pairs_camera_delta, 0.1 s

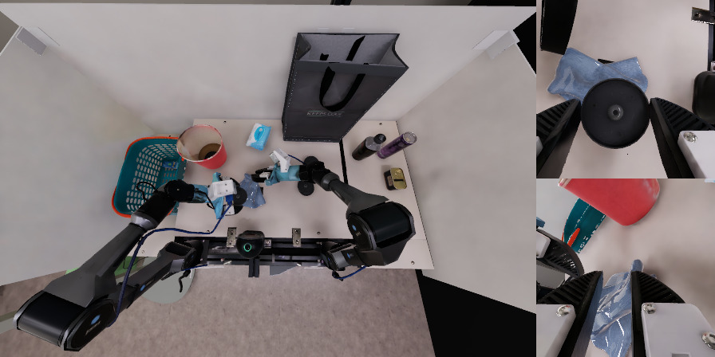R -50 -15 633, -89 3 46, 41 -42 81, 29. L -121 71 601, 57 15 81, 17 94 -29, 72. Camera 690, 0 -28 -96

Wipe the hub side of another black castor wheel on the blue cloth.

R: position x=+4 y=+2 z=+7 rotation rx=-0.6 ry=+0.6 rz=+0.3 grip=-2 | L: position x=-1 y=+3 z=+6 rotation rx=+0.0 ry=-0.6 rz=+0.8 grip=-17
